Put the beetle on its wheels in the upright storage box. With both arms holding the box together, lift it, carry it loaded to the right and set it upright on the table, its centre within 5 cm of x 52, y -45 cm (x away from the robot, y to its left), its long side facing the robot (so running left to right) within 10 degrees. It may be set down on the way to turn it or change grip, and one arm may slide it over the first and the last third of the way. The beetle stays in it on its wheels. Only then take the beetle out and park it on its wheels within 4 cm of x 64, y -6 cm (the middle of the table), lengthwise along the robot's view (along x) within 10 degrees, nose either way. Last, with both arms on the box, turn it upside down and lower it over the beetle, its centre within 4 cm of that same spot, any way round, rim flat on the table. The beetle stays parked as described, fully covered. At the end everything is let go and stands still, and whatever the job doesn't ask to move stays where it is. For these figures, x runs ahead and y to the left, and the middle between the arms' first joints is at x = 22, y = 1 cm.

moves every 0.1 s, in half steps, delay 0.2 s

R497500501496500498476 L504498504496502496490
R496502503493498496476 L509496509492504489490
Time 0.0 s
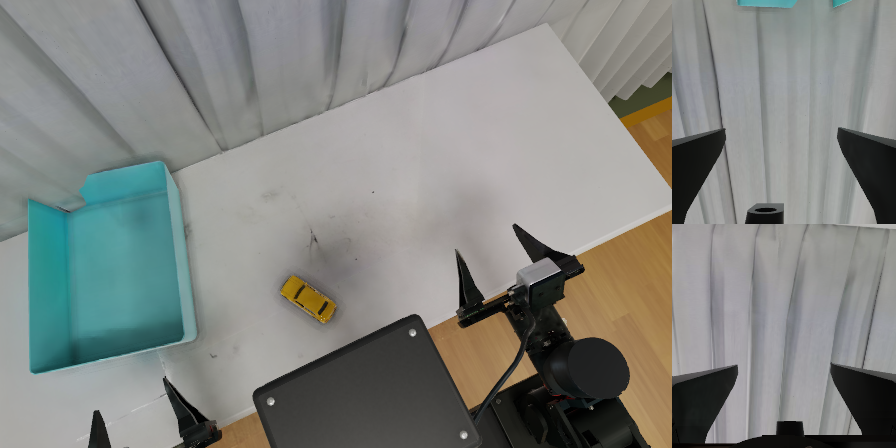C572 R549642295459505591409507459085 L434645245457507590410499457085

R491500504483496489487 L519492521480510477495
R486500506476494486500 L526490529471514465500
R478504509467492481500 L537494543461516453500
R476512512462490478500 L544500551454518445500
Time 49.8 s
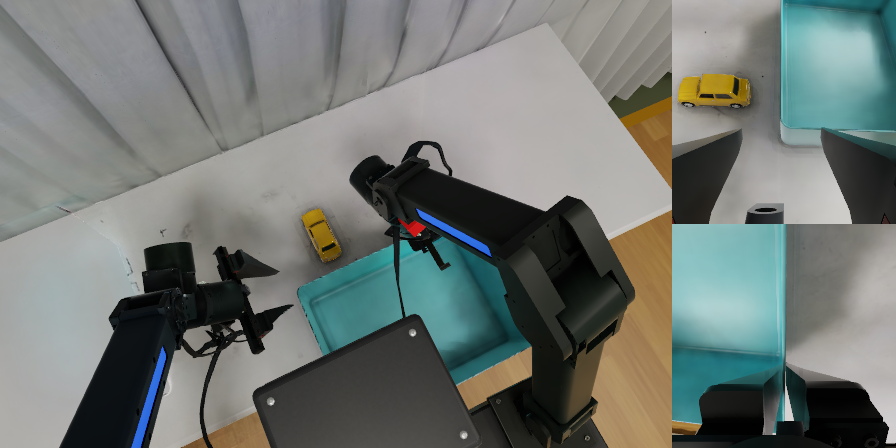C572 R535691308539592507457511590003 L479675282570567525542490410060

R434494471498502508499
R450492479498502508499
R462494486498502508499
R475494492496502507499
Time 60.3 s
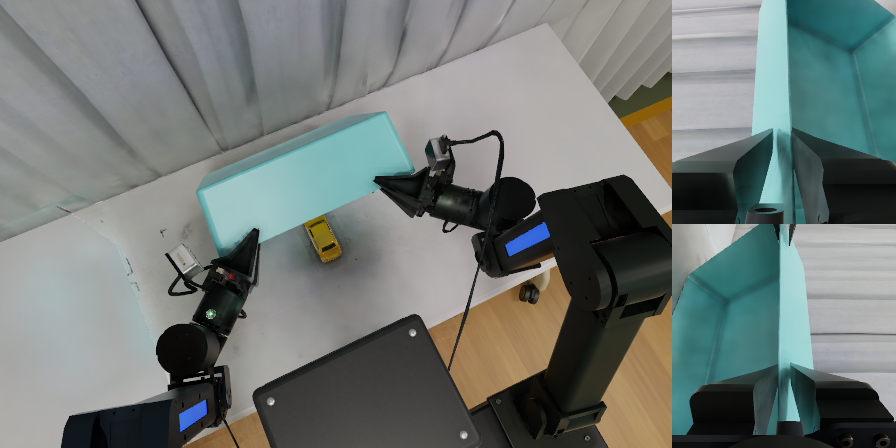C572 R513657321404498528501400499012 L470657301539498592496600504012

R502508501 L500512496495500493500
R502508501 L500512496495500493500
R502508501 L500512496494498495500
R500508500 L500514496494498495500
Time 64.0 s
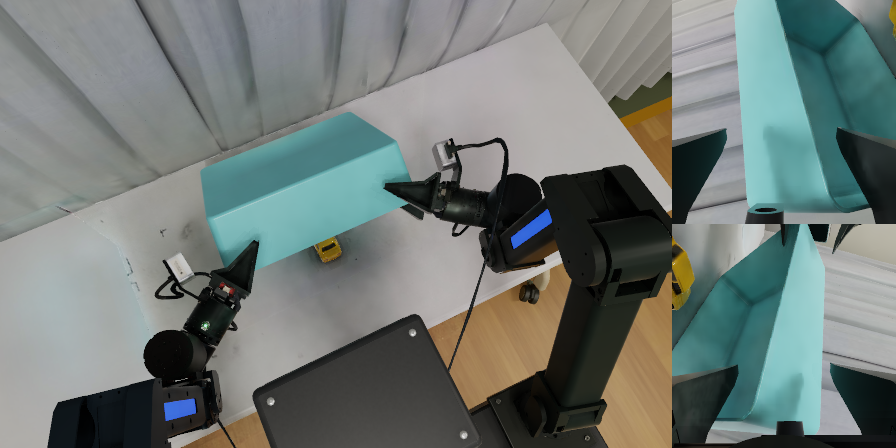C572 R518665320402503518491405469084 L468665297548503588470594514083

R512542468558486478500 L521550468518514558500
R512548463560484479500 L521558463518514558500
R516560459561482481500 L521566459520518559500
R519564458564478480500 L519572458521522560500
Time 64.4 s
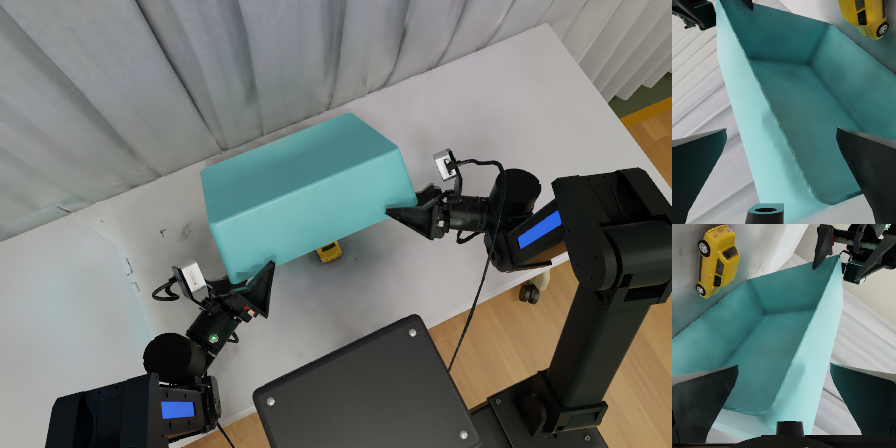C572 R520673315401511512484424438084 L470672292553510584441575529083

R521572459564476480500 L517576457521524560500
R521576459561474481500 L515580456523526561500
R518570464555474485500 L511572461520524553500
R516562468547476488500 L510564467518524545500
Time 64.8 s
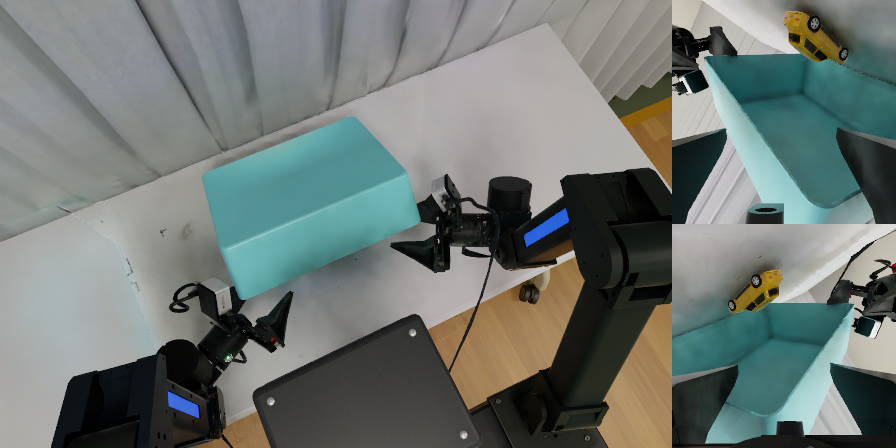C572 R524686308402521505486456411084 L473686285559520578423543547083

R516556472537478489500 L508558470514524534500
R517554475528478489500 L507556472511524528500
R518552478523478489500 L505552471508524524500
R519550476521478490500 L505550471508524524500
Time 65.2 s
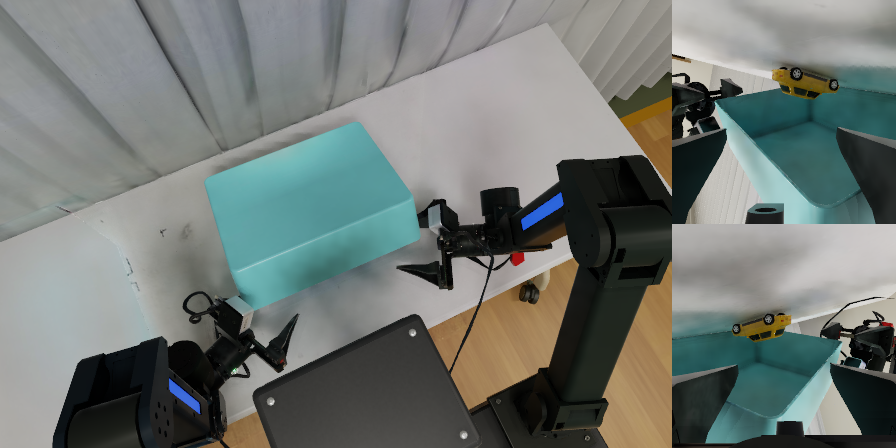C572 R527697305404528497498482402084 L473697280563529572422519560083

R516544477518480491500 L507544472507524521500
R515536479515482492500 L506536474506522519500
R513522484509488496500 L505524476504518511500
R513512488504492497500 L505514478502514505500
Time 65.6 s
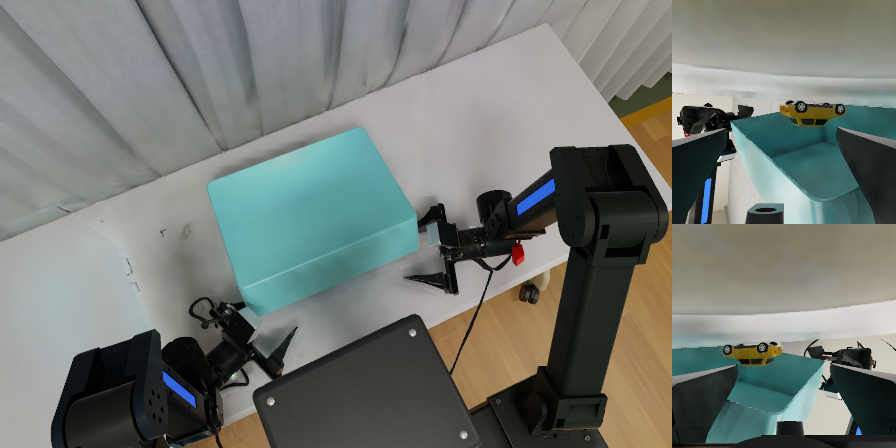C572 R530705303407535489510497401084 L472706277565536567428504569083

R514504494 L499506479500510500500
R516500495 L495500479500508496500
R521496495493500501500 L491496478501506494500
R521494497492502503500 L489494477499506493500
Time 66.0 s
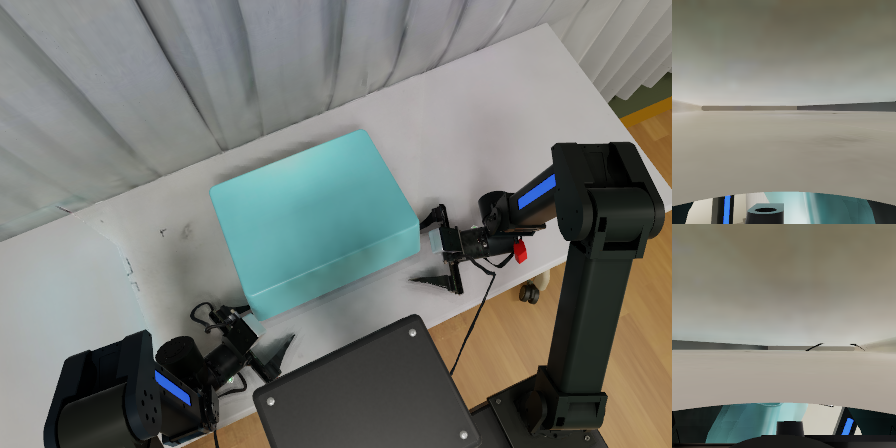C572 R533708303408537488514501401084 L470708275566538564431500572083

R521494497492500503500 L489494477498506495500
R522494496492500503500 L492494476498506495500
R521492495492500503500 L492494476499506493500
R520492496491502504500 L494496477498506490500
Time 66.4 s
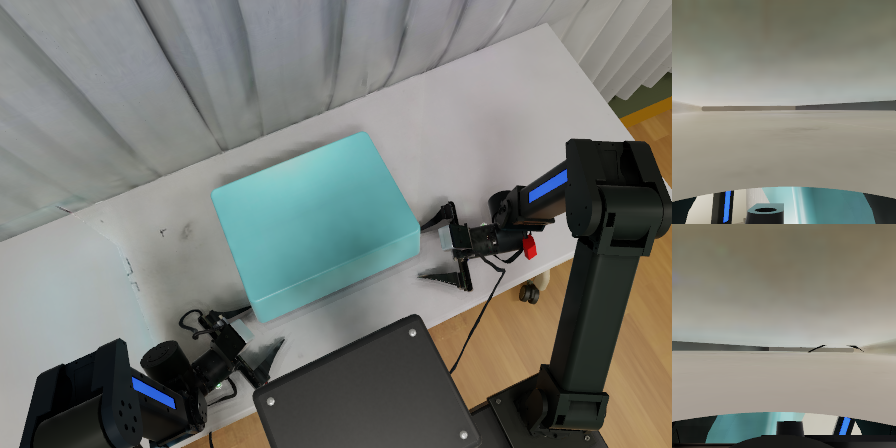C572 R538708305408538488514502401084 L466708272566539565430499572083

R516496495490500502500 L494500477495504493500
R515496492490500502500 L498500477495502493500
R507496490490500502500 L503500481495502493500
R501496489490500502500 L507500486495502493500
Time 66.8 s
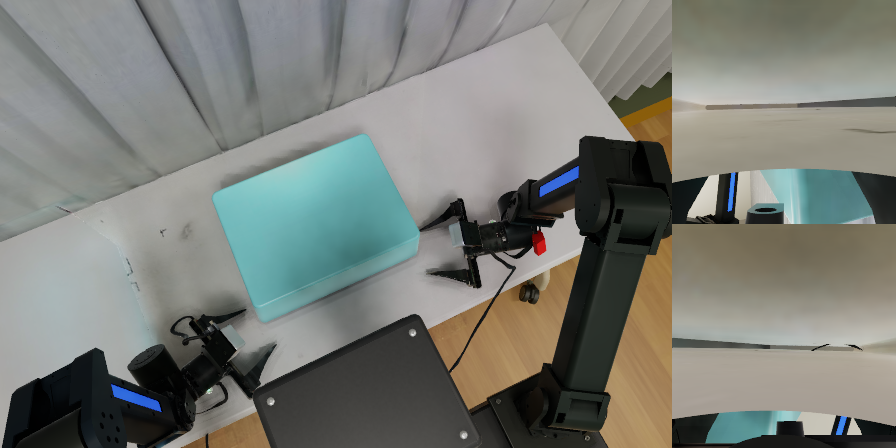C572 R541707306408537488514503401084 L463707270567537564432498573083

R499496488491500500500 L511500487496502491500
R499496488489500499500 L510500489496502491500
R497496487491500500500 L510500489496502491500
R498494490490500502500 L510500489495502493500
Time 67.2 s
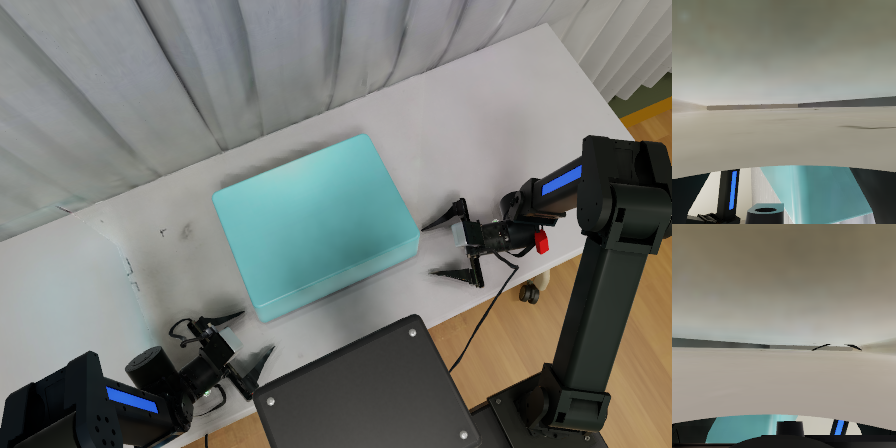C572 R542708306408537488514503401084 L463707270567537564432497573083

R497496492493500501500 L509500491495502493500
R497498496 L505500494
L502500496
hold
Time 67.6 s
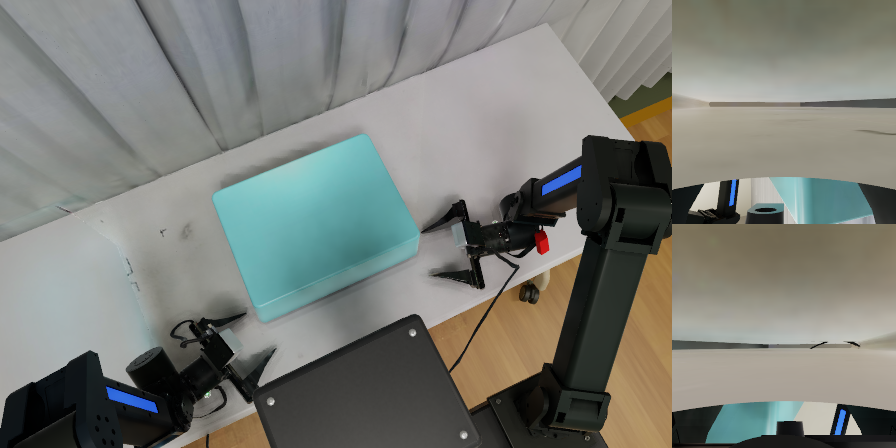C572 R542707305408536487514499401084 L464707269569536562433501574083

hold
hold
R505496503 L495496497
R512494504 L490494493
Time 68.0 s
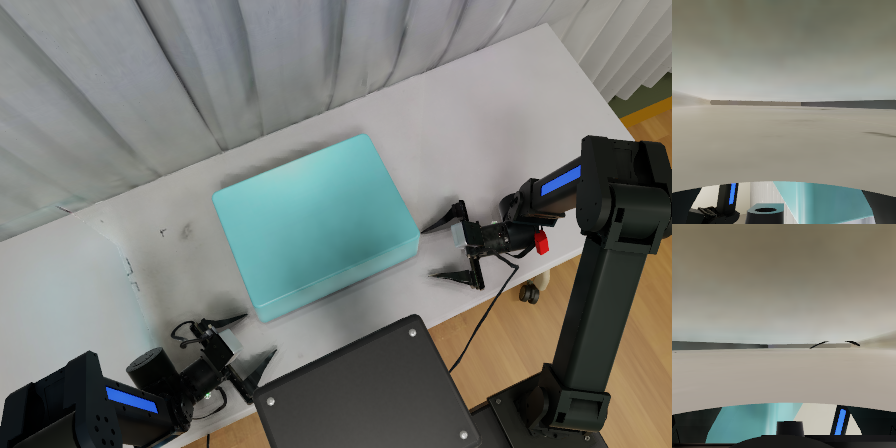C572 R542707305408536487514499401084 L464707269569536562433502574083

R528482507 L479480485
R540472509 L469470478
R554446509 L458446468
R560424510 L457430461
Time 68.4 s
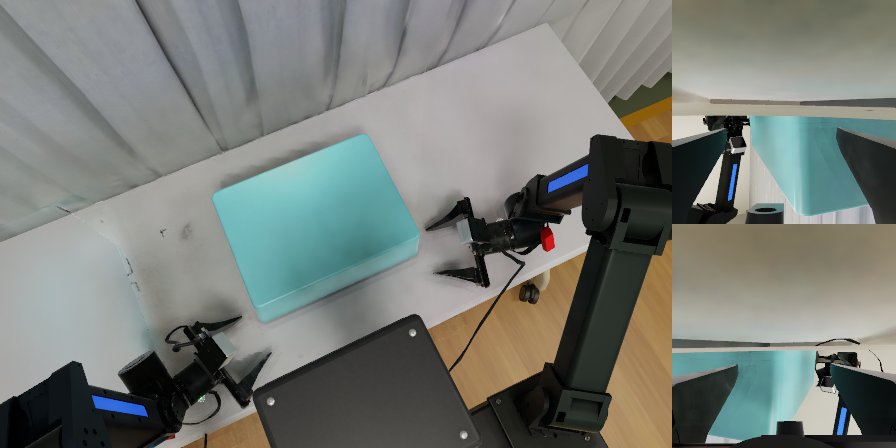C572 R546704307407536488513498401084 L459704267569536563432502573083

R555414507 L465420458
R547418501 L475422461
R530440497 L486442470
R520458496 L493460479
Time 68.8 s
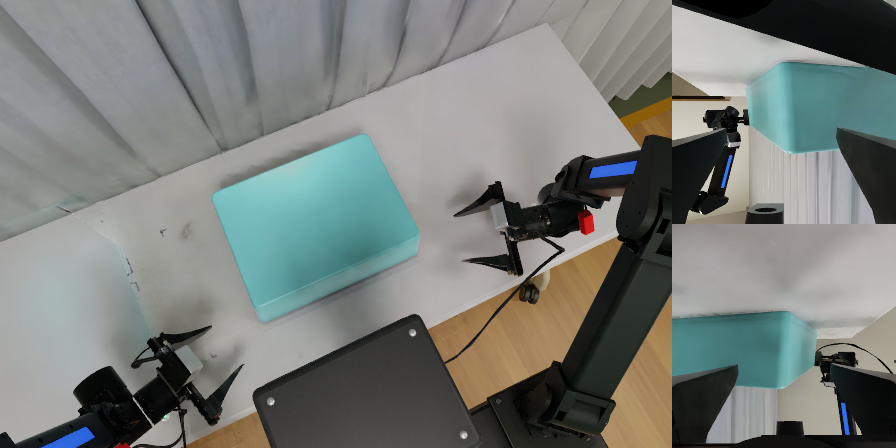C572 R556690309407536488512499401084 L450690261568536563432500573083

R509480496 L499482488
R506490496 L500494496
R504498497
hold
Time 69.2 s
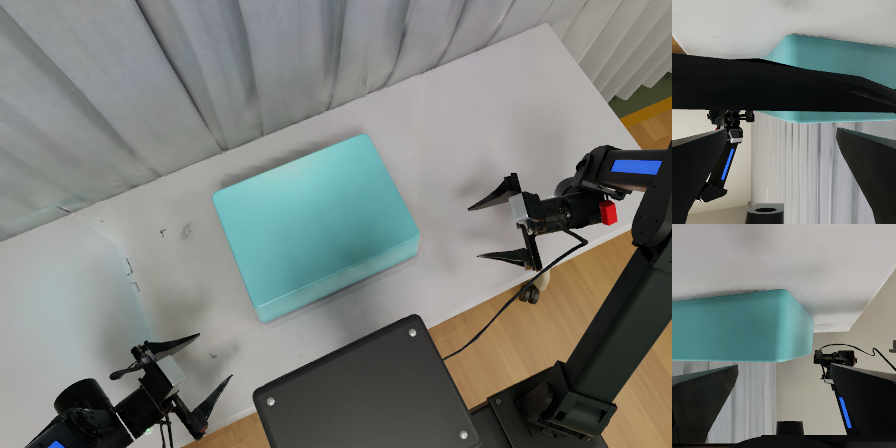C572 R559685309407535487513498401084 L450685258569535563433501574083

hold
hold
hold
hold
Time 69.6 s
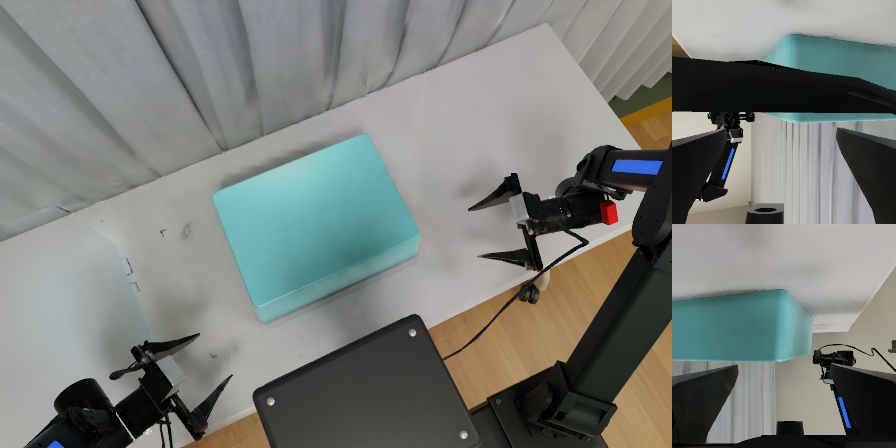C572 R559685309407535487514498401084 L449684258570535563433501574083

hold
hold
hold
hold
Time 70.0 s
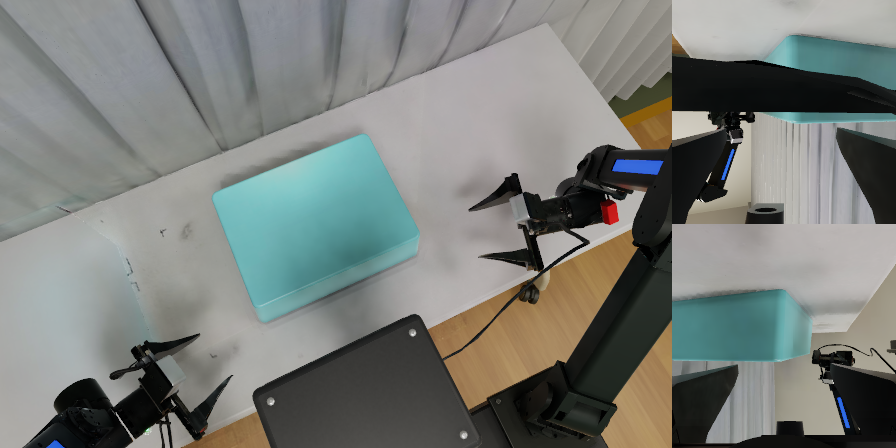C572 R559685309407535487514498401084 L449685258570536562433502574083

hold
hold
hold
hold
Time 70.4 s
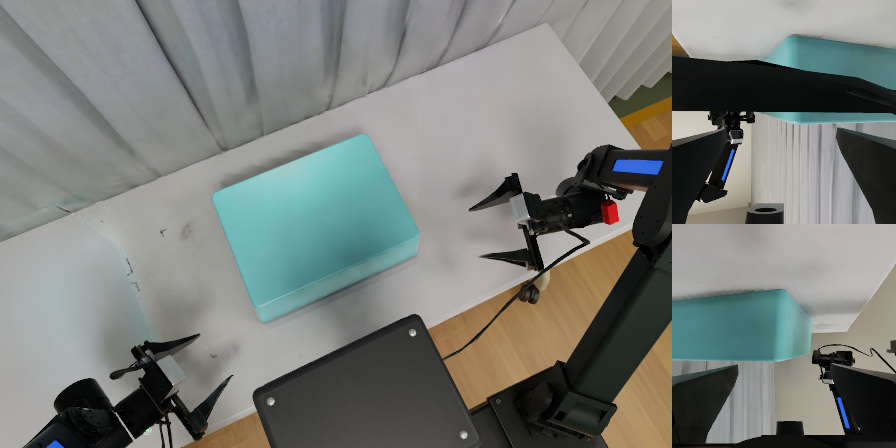C572 R559685309407535487514499401084 L449685258570536562433502574083

hold
hold
hold
hold
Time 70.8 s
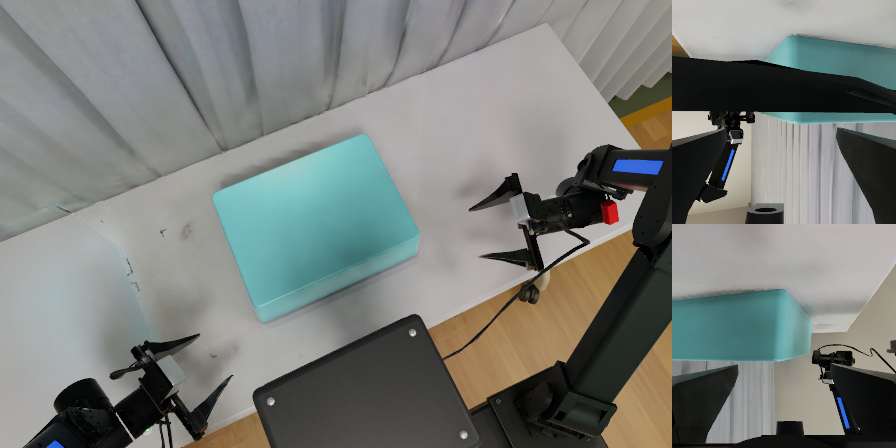C572 R559685309407535487514499401084 L449685258570536562433502574083

done
